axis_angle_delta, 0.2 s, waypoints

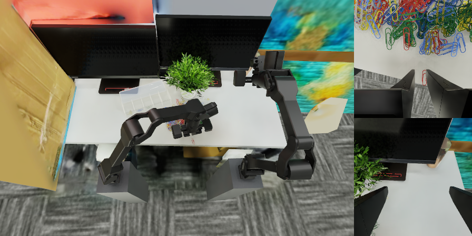R 355 -312 273, 75 -1 -67, 0 -100 2, 86. L 185 -57 40, -1 2 -100, 22 -98 -2, 15. Camera -172 34 890, 47 -3 -88, -3 -100 2

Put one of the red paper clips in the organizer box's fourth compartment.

right position: 0.0 0.0 0.0; gripper: 8.6
left position: -2.3 -1.5 -0.3; rotation: -0.20 0.24 -0.95 0.2; gripper: 1.6
